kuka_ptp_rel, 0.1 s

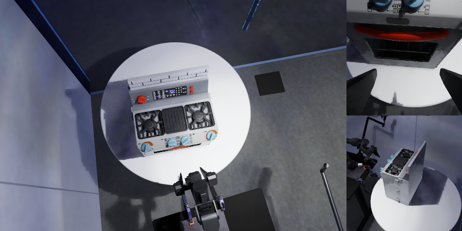R joints 0 70 75 -44 0 0, 356 -2 319, 78 0 -63, 0 -100 0, 86. Camera 268 105 1545, 28 -8 -96, -27 -96 0

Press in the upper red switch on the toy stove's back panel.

PTP_REL {A1 -0.85, A2 0.62, A3 2.62, A4 -1.31, A5 -0.32, A6 -0.38}
GRIP(46.5)
